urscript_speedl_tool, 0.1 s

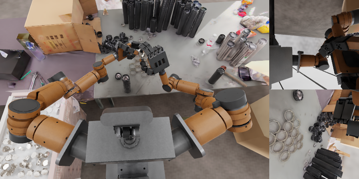R 43 866 722, -59 46 66, -19 71 -67, 85, tips -93 -67 155, -127 -154 154, -104 -175 151, -37 -90 43, -19 -109 35. L 20 860 731, 72 -18 -67, 60 65 47, 50, tips -95 71 151, -114 137 147, -81 146 151, -37 91 43, -18 109 35. Camera 1251, -2 89 45, 100 2 0

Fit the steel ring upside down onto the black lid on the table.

speedl(in_tool([0.005, 0.006, -0.008, 0.00, 0.00, 0.00]), a=5) # right
rq_move(113) # right
set_thumb([0.000, 0.000, 0.000]) # right
set_index([0.000, 0.000, 0.000]) # right
set_middle([0.000, 0.000, 0.000]) # right
set_ring([0.000, 0.000, 0.000]) # right
set_little([0.000, 0.000, 0.000]) # right
speedl(in_tool([0.000, 0.000, 0.000, 0.00, 0.00, 0.00]), a=5) # left
rq_move(175) # left
set_thumb([0.000, 0.000, 0.000]) # left
set_index([0.000, 0.000, 0.000]) # left
set_middle([0.000, 0.000, 0.000]) # left
set_ring([0.000, 0.000, 0.000]) # left
set_little([0.000, 0.000, 0.000]) # left
